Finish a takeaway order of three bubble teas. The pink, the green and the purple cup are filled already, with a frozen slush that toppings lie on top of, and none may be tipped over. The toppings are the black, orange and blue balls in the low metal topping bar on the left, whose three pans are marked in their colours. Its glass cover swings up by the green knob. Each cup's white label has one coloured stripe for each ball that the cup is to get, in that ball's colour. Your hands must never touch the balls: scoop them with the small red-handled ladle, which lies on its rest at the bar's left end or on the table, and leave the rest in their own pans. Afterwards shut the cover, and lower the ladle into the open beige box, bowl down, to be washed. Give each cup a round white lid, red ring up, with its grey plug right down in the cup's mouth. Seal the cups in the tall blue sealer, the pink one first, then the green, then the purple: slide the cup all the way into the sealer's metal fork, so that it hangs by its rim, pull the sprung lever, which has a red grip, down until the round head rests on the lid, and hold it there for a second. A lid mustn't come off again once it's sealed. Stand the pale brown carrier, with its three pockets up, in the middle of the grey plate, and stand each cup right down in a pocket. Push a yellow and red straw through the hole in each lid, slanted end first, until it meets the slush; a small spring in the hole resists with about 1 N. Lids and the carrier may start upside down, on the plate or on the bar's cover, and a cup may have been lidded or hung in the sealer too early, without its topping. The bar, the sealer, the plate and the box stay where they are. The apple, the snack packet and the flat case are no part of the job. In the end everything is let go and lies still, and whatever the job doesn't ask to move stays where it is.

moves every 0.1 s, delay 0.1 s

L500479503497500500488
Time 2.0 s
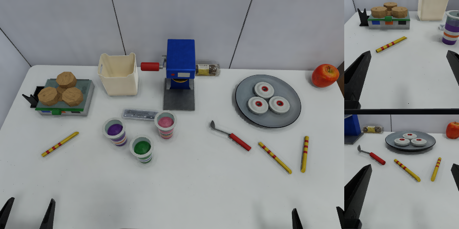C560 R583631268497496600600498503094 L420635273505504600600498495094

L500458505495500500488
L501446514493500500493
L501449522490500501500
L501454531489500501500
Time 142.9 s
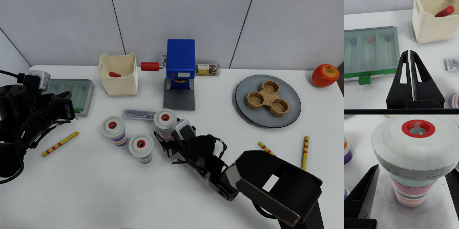C560 R495651331439521576578500562076 L432622342513546588599499486003

R502502502499500500460 L530473506502505499500
R502502502500500499460 L529473507502504499500
R502502502500500499460 L530474507502505499500
R502502501499500500460 L530477507501505499500
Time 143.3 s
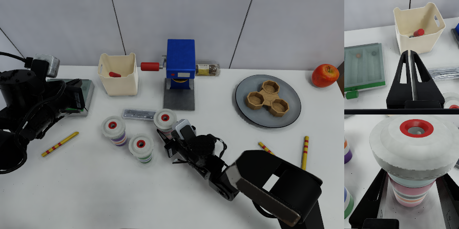C560 R495651331439521576578500563052 L444610344520542589598498479003

R502502501500501500460 L529478508501504500500
R501501501 L530478508502504500500
L531478508501505499500
R500486500 L530481508501505499500
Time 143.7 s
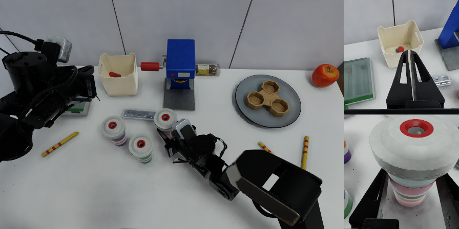C560 R496651331439521576578500563052 L455600346526540588596498473003

R500471500 L528484508501505499500
R501470500 L522492506500504500500
R499473501503500503490 L525494507501505499500
R498481501503500503490 L532495509502507499500
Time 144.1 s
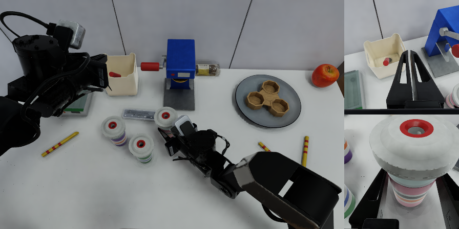C560 R496647331440526576578499562052 L464594348531537588594498467003

R498488501502500503490 L538500510503510499500
R497487501503500503490 L539506510504512499500
R497486501503499503490 L525508507502507500500
R497486501503499503490 L521510506501506500500
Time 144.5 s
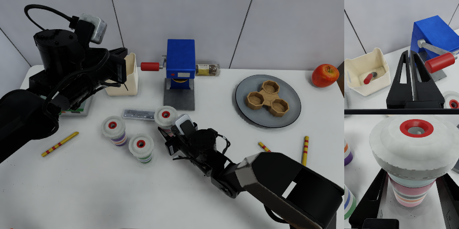C560 R496646331440526576578500562052 L477592351543531585589498455003

R498489501502500503490 L522509506502507499500
R499493500 L522509506502507499500
R499497499 L516511505500505501500
L514509504500504501500
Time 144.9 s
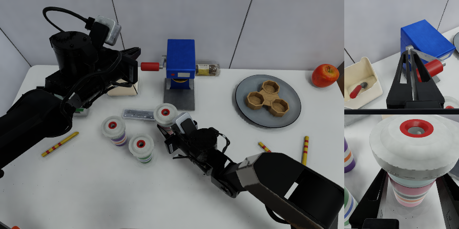C560 R496644331439523576578500562052 L484594352550528582585499448003

L513506504501504500500
L512505503501504499500
L510505503
L509505503500502500500
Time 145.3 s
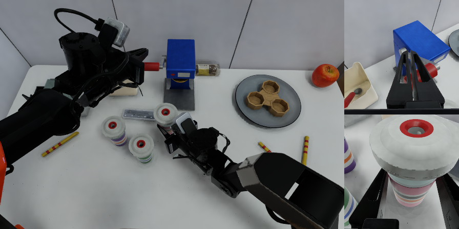C560 R496644331439523576578500562052 L488595353554527580583499444003

L509505503501503500500
L509505503501503500500
L507505502
L505505501
